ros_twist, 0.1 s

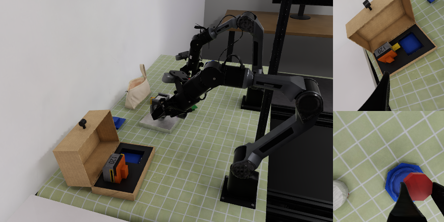R 346 -364 69, 20 -16 -97, -60 -80 1, 39. L 259 307 253, 71 -2 -70, -36 -87 -34, 81. Camera 0 1059 745, 27 -81 -52, -95 -32 0

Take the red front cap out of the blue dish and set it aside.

right_twist: {linear: {x: 0.090, y: -0.100, z: -0.021}, angular: {x: 0.00, y: -0.03, z: -0.14}}
right_gripper: {position: 0.000}
left_twist: {linear: {x: 0.000, y: 0.000, z: 0.000}, angular: {x: 0.00, y: 0.00, z: 0.00}}
left_gripper: {position: 0.081}
